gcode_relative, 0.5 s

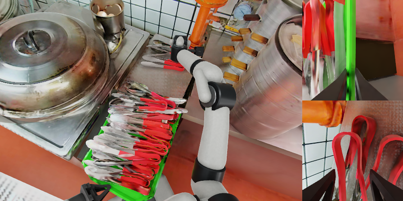R 668 -456 66, 52 -49 -70, -63 33 -70, 48. L 224 101 -9, 8 -89 -44, -30 40 -87, 10. Base. Camera 125 27 764, 42 -27 -87, -44 -90 7

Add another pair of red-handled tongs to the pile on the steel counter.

T1 G91 G1 X1.6 Y0.9 Z0.9 A0.1 B-0.2 C0.1 S52.3
T2 G91 G1 X0.0 Y0.0 Z0.0 A0.0 B0.0 C0.0 S0.0
